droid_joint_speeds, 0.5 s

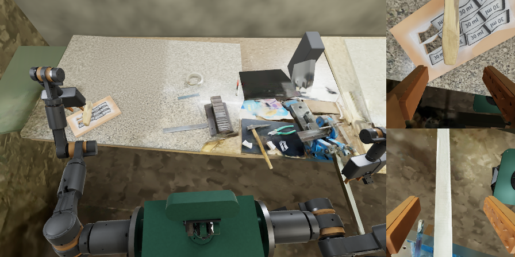R joints 78 45 70 108 128 -70 -9, 171 -664 108, -30 -6 -95, -18 98 0, 51. L joints -155 -77 98 -76 -19 132 -9, 567 554 152, 12 0 -99, 5 -100 1, 44. Camera -31 24 996, 48 -2 -88, -5 -100 0

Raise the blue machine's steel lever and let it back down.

[-0.07, -0.16, -0.21, 0.12, -0.23, 0.30, 0.04, 0.31, 0.00, 0.00, 0.00, 0.00, 0.00, 0.00, 0.00, 0.39]
